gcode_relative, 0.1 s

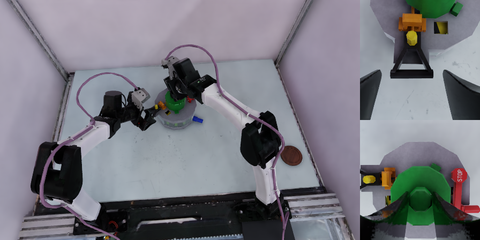R 469 -2 168, 60 42 -68, 56 -83 -1, 28. L 409 122 111, 52 -70 -50, -80 -59 0, 83. Camera -91 5 923, 49 -2 -87, -7 -100 -1

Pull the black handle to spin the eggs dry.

T1 G91 G1 X0.0 Y0.0 Z0.0 A0.0 B0.0 C0.0 S16.1
T2 G91 G1 X-0.2 Y0.5 Z0.5 A0.0 B0.0 C0.0 S83.3
